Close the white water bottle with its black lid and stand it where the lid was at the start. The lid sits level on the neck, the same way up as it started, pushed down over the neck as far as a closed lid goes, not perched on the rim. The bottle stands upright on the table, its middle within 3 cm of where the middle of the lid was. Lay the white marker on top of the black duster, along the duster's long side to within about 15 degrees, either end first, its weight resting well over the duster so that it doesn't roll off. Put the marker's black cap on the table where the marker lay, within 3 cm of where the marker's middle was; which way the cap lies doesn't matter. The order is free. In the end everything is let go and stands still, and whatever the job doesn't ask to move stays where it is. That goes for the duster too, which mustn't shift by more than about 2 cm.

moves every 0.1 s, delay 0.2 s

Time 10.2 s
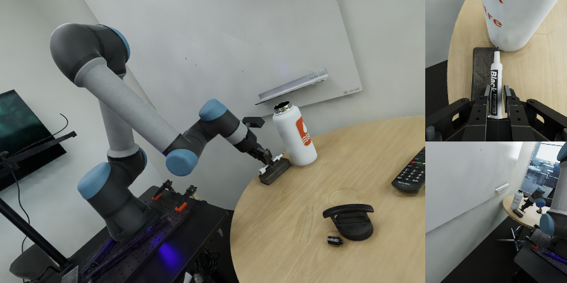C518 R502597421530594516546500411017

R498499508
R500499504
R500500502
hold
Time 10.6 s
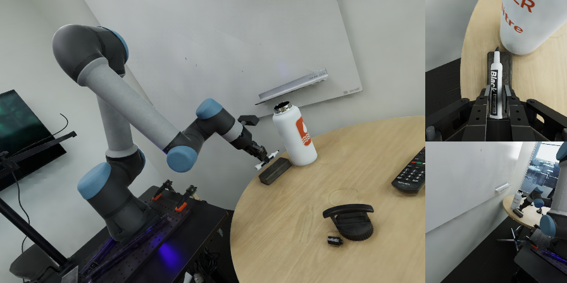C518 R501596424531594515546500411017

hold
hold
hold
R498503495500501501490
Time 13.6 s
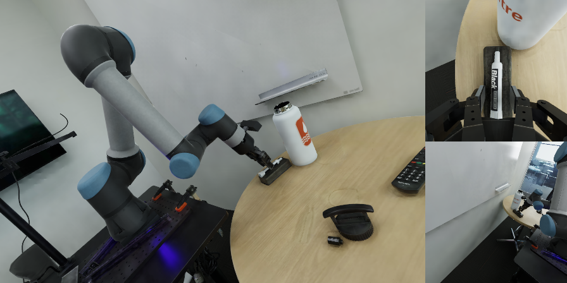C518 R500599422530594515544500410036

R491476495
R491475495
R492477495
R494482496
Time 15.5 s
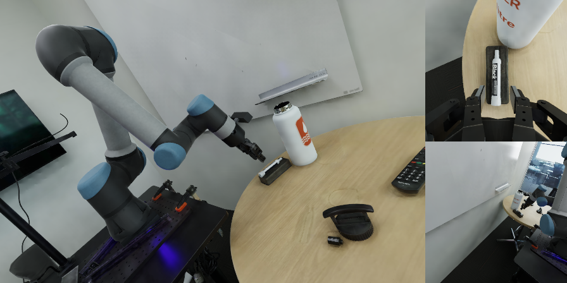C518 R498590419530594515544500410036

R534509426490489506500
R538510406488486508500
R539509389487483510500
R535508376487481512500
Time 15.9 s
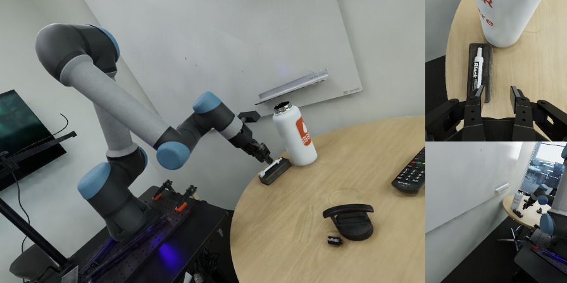C518 R505592404526596510552495415036

R525506401490485510500
R519505396492484511500
R513503393493483512500
R508502387494482513500
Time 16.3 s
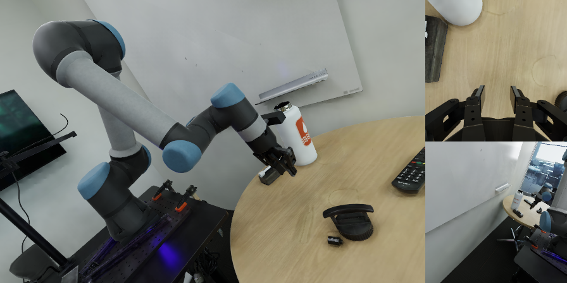C518 R512593378516599504564492423036

R503501385495482513500
R498500393496483512500
R495499409498485511500
R494500431499489508500
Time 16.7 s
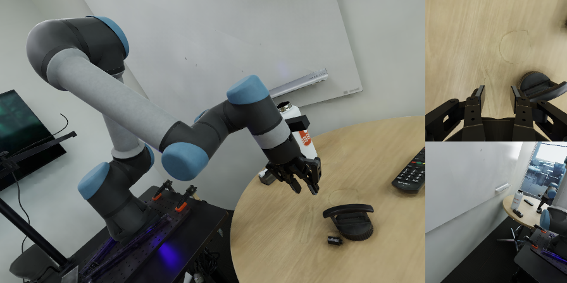C518 R514593354507600501574495432036

R495500455499493506500
R497501474500496503500
R498502486500498502500
R499502493
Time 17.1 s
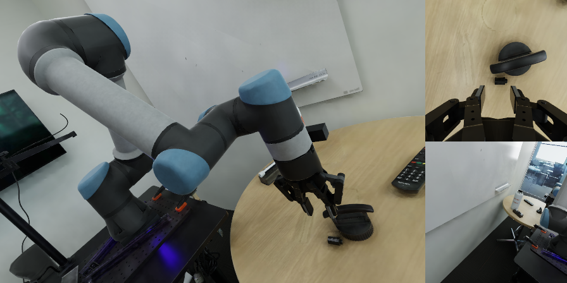C518 R513592338501600500580499439036

R500503496
R500503498
R500503499
R500502500
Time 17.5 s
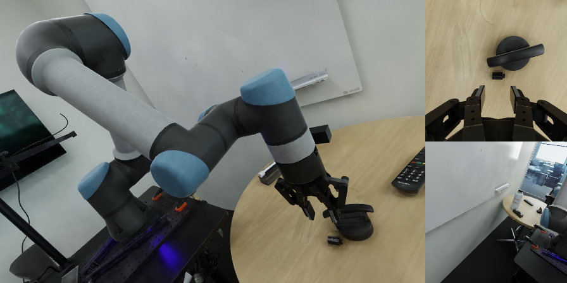C518 R513592337500600500580500440036

hold
hold
hold
hold
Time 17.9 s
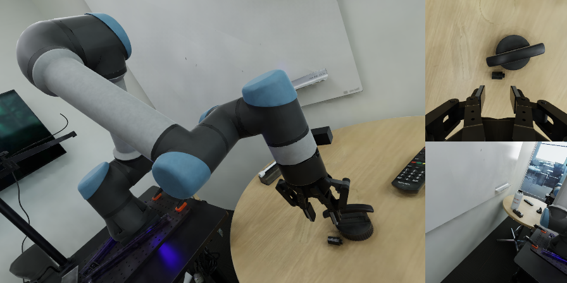C518 R513593337500600500580500440036

hold
R501510500
R501529500
R501539500
R500535500
R499526501
R499516501
R499508501
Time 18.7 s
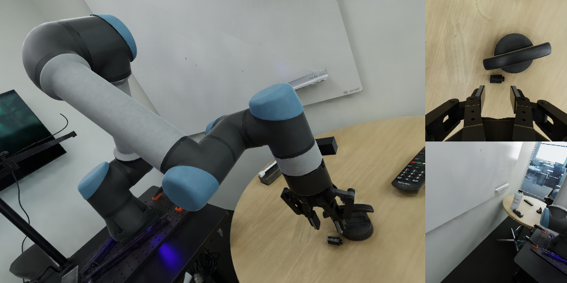C518 R513600337500600500580500440036

R499504501
R499503501
R499502501
hold
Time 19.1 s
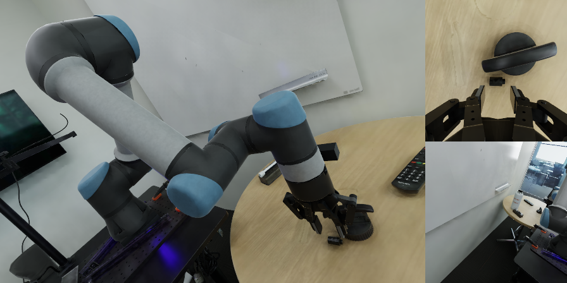C518 R513602337500600500580500440036

hold
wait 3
R500505500500500500510
R500511500500500500510
R500517500500500500510
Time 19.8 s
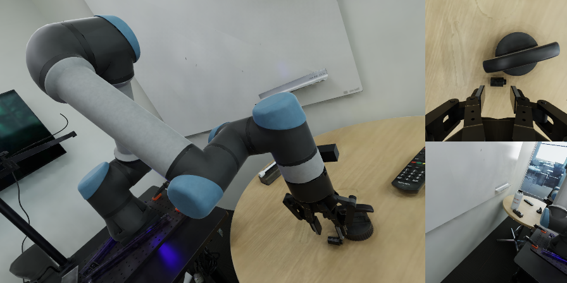C518 R513603337500600500580500440036

R500521500500500500510
R500518500500500500505
R500517500
R500516500
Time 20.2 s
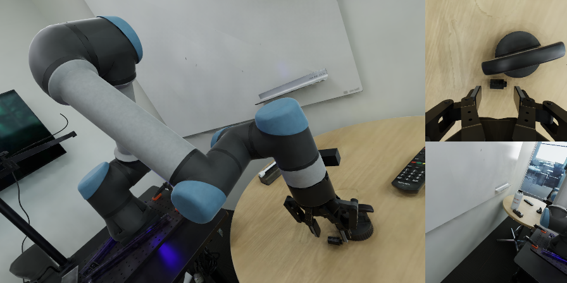C518 R513607337500600500580500440046

R500513500
R500511500
R500508500
R500505500
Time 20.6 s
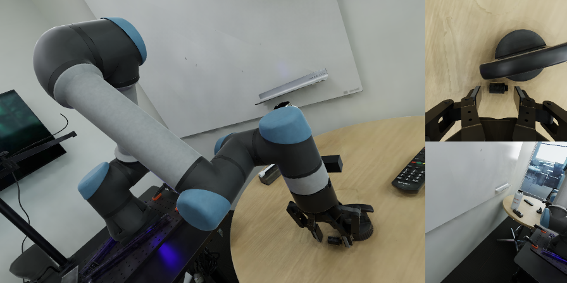C518 R513610337500600500580500440046

R501503500
hold
R501501500500500500460
R501500500500500500460
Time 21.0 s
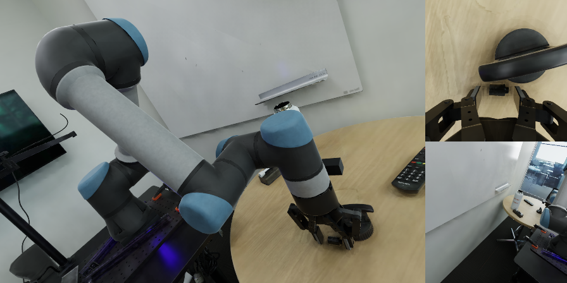C518 R513612337500600500580500440046

R501499500500500500460
hold
R501499500500500500463
R500499500500500500475
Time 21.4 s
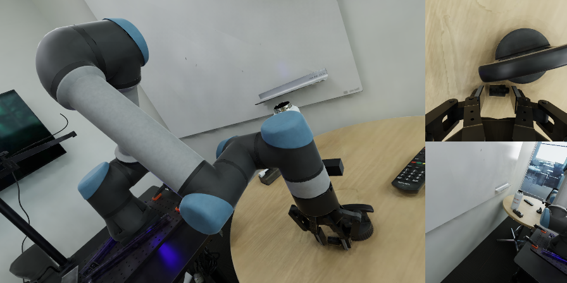C518 R513612337500600500580500440025

R500499500500500500475
R500499500500500500475
R500493500
R500487500
R500481499
R500477499
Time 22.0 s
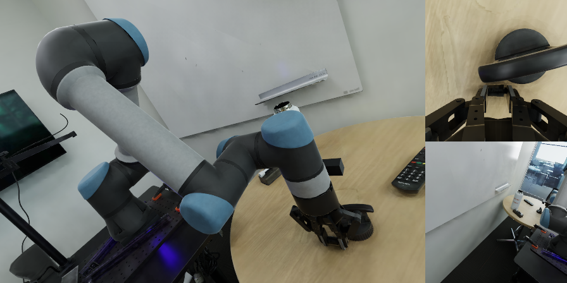C518 R513611337499600500580501440025

R500475499
R500473499
R500478499
R500484499
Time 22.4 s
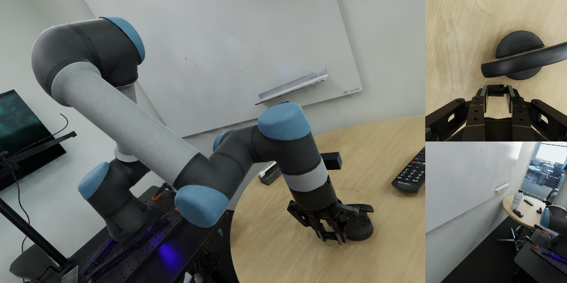C518 R513606337499600501580501440025

R500489499
R500493499
R501496499
R500498499
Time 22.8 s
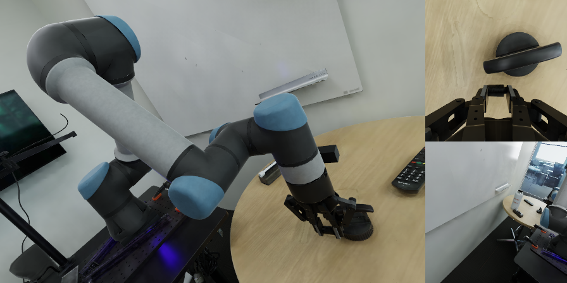C518 R513603337500600500580501440025

hold
hold
hold
hold
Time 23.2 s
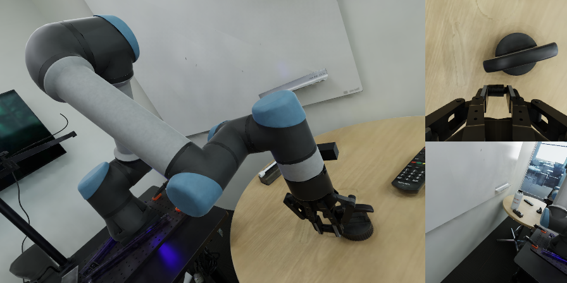C518 R513602337500600500579500439025

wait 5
R496503505500506500490
R492505509500512500490
R492505509500512500490
R490505512500516500490
R489504513500518500490
R488504515500521500490
R487504517499523500490
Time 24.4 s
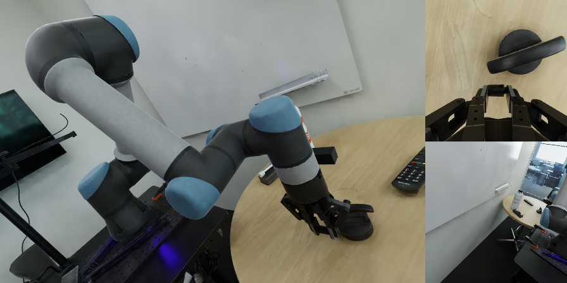C518 R510604339500600500572501431025

R490502514499518500490
R490502514499518499490
R490503514499518499490
R491502512500517499490
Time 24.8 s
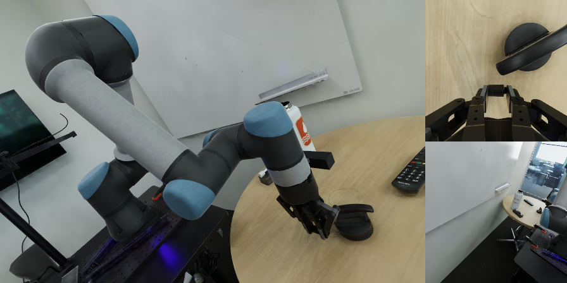C518 R507606343499600500559501419025

R491504512500517499490
R491505512500516500490
R493506510500513500490
R495507508499510500490
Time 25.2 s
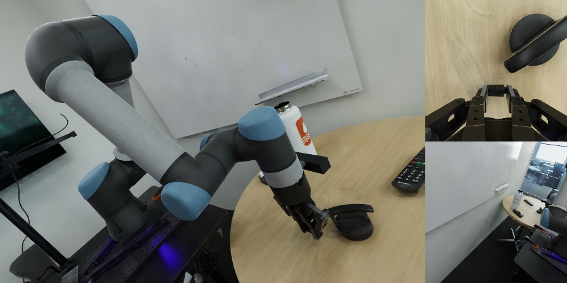C518 R504608346499600500545501411025

R497509506499507500490
R499512504499504500490
R500511503
R500510502
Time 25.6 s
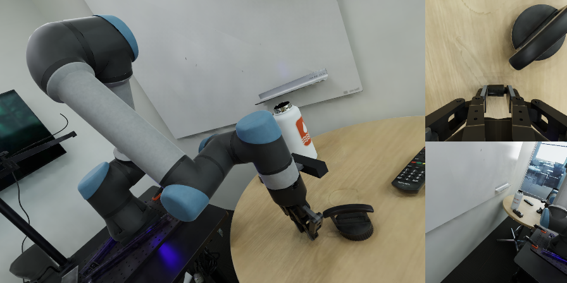C518 R503609347500600500539500408025

R500507502
R500505502
R500503502
R500502501
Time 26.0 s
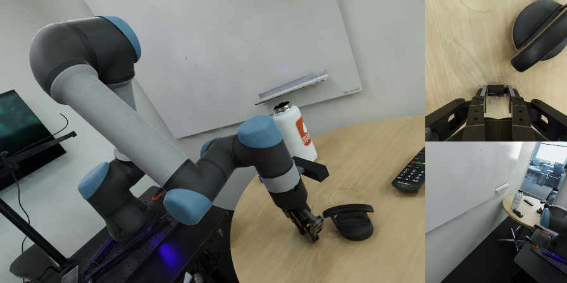C518 R503611347500600500538500408025

R501501501500500500518
R501500501500500500518
R500499501500500500518
R500498501501500500518
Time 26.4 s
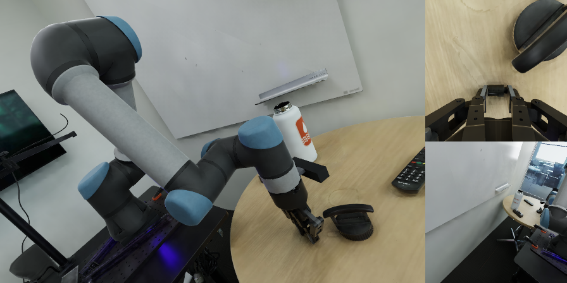C518 R503612347500600500538500408025

R500492500501500500518
R500486500
R500480500
R501476499
